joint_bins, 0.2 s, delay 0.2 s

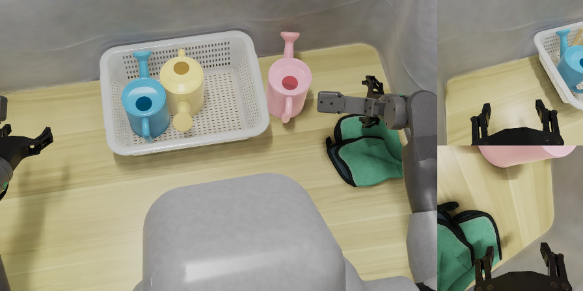R joints 4 22 6 -96 -67 6 68, 485 -358 92, 55 -3 -84, 82 -15 55, 72. L joints 8 25 -20 -115 -10 57 -32, 464 346 193, 78 -18 -60, -22 -98 1, 72. Camera -28 40 1151, 39 -6 -92, -14 -99 0

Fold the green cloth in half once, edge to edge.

129 128 130 130 124 122 132 255 128 128 128 128 128 128 128 255
